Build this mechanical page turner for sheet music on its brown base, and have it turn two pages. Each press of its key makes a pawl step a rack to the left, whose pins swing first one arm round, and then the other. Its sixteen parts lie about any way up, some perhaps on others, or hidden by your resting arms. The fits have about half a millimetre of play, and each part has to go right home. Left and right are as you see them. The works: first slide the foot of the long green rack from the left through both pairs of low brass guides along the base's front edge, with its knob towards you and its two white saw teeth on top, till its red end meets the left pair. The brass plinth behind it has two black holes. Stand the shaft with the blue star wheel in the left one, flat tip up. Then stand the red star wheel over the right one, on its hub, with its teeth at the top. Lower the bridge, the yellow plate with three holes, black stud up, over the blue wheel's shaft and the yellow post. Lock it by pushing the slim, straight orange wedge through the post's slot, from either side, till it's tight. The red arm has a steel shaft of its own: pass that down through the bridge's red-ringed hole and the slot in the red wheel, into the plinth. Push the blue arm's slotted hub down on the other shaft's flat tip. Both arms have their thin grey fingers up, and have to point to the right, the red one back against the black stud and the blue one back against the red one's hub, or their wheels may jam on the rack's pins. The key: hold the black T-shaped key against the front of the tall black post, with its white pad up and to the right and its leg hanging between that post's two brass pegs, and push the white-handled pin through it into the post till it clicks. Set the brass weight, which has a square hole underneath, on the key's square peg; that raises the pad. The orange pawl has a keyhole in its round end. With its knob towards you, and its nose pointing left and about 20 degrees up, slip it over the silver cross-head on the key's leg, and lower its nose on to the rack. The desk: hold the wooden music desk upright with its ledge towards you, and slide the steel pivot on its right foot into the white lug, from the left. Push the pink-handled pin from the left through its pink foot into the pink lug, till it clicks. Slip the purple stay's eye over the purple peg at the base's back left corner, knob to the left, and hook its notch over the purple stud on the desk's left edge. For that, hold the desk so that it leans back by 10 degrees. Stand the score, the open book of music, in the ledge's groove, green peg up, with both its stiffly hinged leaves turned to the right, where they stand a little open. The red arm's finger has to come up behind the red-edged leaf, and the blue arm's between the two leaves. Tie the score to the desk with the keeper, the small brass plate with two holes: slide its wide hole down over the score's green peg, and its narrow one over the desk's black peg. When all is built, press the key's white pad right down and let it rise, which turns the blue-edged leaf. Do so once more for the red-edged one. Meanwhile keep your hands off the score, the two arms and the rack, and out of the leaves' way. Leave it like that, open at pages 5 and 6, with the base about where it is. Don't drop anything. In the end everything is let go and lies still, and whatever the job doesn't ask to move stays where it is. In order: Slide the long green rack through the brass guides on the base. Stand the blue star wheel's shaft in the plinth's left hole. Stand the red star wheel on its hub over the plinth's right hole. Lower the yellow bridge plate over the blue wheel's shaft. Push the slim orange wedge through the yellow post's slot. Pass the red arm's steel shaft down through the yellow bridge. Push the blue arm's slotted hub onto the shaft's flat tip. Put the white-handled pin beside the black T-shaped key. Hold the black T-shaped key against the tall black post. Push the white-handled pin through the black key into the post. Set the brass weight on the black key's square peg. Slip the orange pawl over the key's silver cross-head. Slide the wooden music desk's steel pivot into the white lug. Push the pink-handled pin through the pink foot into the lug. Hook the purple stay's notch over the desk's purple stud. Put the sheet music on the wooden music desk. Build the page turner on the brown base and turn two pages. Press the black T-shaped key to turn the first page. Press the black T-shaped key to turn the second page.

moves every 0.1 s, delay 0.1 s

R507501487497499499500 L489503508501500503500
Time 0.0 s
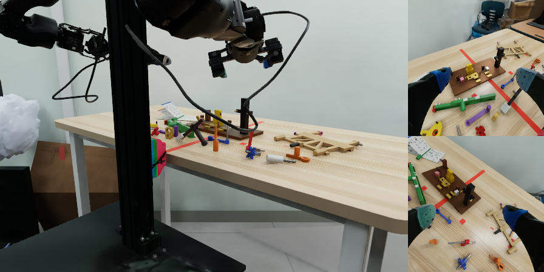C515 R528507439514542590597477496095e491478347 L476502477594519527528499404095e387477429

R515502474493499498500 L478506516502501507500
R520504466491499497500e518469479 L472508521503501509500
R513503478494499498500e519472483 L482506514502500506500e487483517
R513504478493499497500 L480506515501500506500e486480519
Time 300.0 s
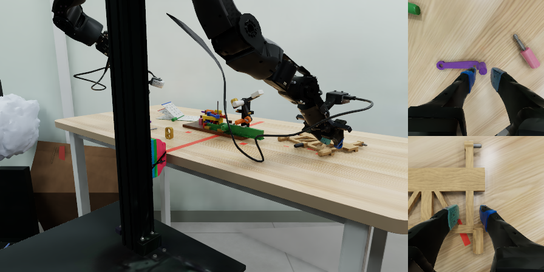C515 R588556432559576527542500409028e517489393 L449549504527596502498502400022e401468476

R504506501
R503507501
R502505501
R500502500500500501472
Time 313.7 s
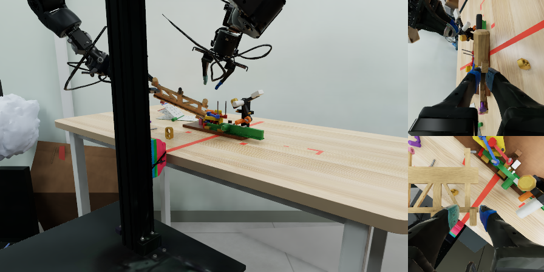C515 R506520466469593521593534489028e530476401 L470522468592536489462582457007e389459470

R517507488497503495500e509492490
R517508487497503495500e508492491
R517508488497502495500
R517507488498503495500
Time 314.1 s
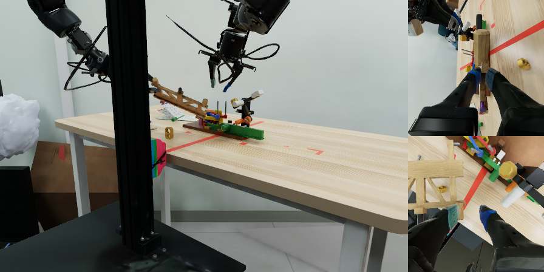C515 R512522461474595519595529485028e532474397 L470522468592536489462582457007e389459470

R517507487498503494500
R517507486497503494500
R515508485497502495500 L501496500501503493494
R516508485497502495500 L502491500501506487494
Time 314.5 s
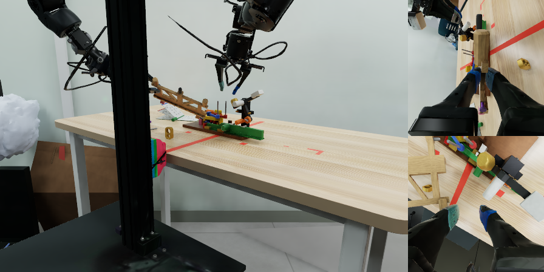C515 R518524458482597518596521481028e534473394 L470521468593534488464583458007e389459470

R521509481496503493500e507491488 L503486501501507486494
R524509479496504492500e508489486 L505480503502506485494
R529507476496504490500 L505476503502505486494
R530505476496504489500 L504475502502505488494
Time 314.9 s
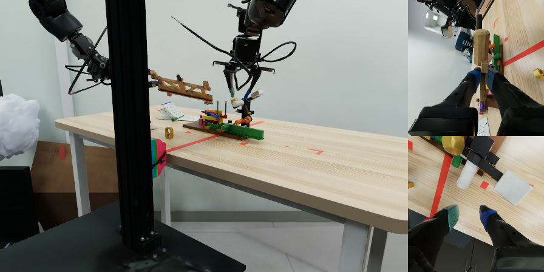C515 R527527450492599514596511476028e536470389 L472515468597515479478589461007e390462470

R528505476496504490500 L503475502502505489494e498502496
R528504476497504489500 L503475503502505490494e497502495
R529504475497504488500 L503476501500504491494
R529504473497504488500 L503474499500505490494
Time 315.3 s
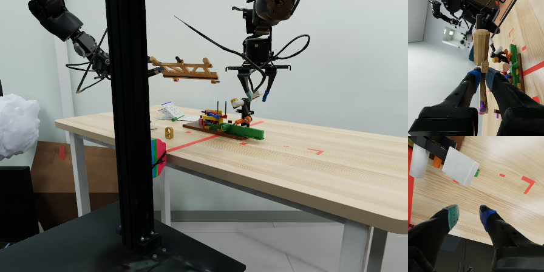C515 R540528441511599510595493470028e538467382 L473503469596499472491593465007e390462469

R518503482498503493500 L502484499500503494494
R519500483498502492500 L506485500500503493494
R526498480499502488500 L510481500501505490494
R529499476499503487500 L512480501501504489494
